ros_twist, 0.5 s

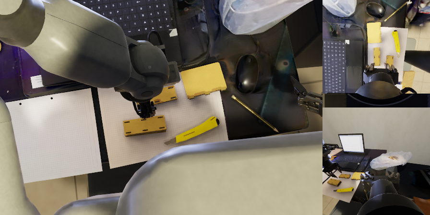R 294 -328 191, 78 24 -59, 27 -96 -3, 89. L 292 33 42, 0 -1 -100, -99 -12 1, 50. Camera 103 13 1071, 16 -2 -99, -11 -99 0

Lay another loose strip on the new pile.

right_twist: {linear: {x: 0.000, y: 0.000, z: 0.000}, angular: {x: 0.00, y: 0.00, z: 0.00}}
right_gripper: {position: 0.089}
left_twist: {linear: {x: 0.020, y: -0.011, z: -0.022}, angular: {x: 0.01, y: 0.00, z: 0.03}}
left_gripper: {position: 0.050}
